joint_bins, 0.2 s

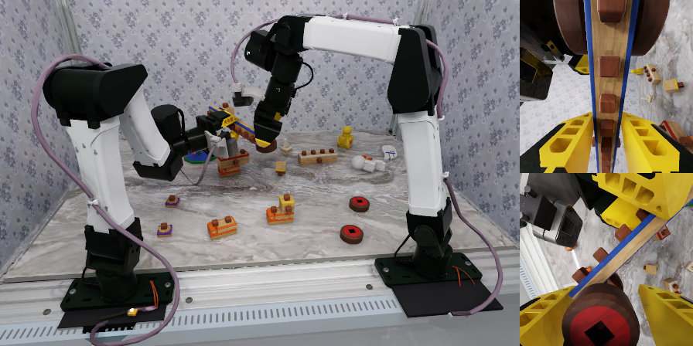R joints 46 109 112 -78 -7 -27, 268 3 208, 9 27 -96, 96 -28 2, 79. L joints -19 96 28 77 43 81, 333 76 203, 47 -88 11, 1 -12 -99, 32. Camera -441 78 510, 86 -8 -50, -9 -100 0

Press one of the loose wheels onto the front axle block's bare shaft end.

128 130 146 112 128 129 219 128 126 128 127 128 128 0
